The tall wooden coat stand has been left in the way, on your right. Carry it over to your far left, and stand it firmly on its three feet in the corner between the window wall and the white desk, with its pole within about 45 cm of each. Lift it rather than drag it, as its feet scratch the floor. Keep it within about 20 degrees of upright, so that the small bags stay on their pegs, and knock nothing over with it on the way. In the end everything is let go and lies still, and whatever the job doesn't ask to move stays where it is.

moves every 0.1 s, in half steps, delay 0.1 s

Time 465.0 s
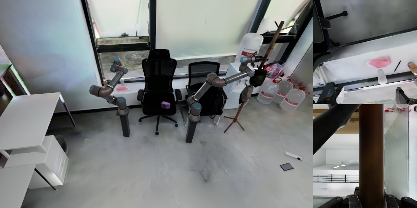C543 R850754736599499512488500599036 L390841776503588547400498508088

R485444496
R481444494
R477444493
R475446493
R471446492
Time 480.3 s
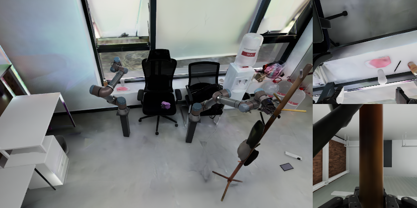C543 R743741475502499400600500502036 L390841776503588547400498508088

R460486489498506498490
R469484494498506498490
R478484499
R484482502
R488486504
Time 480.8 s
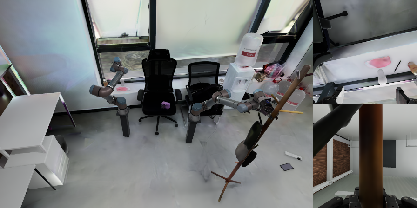C543 R738741473498499400600501498036 L390841776503588547400498508088

R493486505
R493486505
R495486507
R495486507
R495486507
R495486507
R495486507
R495484507
R495484507
R495484507
R495484507
R495484507
R495484507 L514500500500504500500
R495484507 L531500502500508500500
R491484505 L559500503500516500500
R488484504 L583500501500524500500
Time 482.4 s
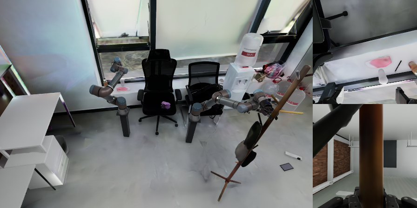C543 R737741473498499400600501498036 L392841776503588547400499510088

R480484501496502497490 L617498497500534500500
R473484497 L644498492500542500500
R463484495496506497490 L677498479500552500500
R453482492496508499490 L702496468502560500500
R438480488496510499490 L717494448502566500500
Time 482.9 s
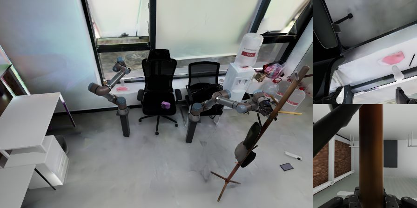C543 R735742471497499400600500497036 L410841776512588545404499528088

R423480482496512499490 L727494433504570499500
R406480476496516499490 L729492414504572499500
R500500500500500500490 L500500500500500500500
R500500500 L500500500500500500500
R528500511 L460502517500486500500
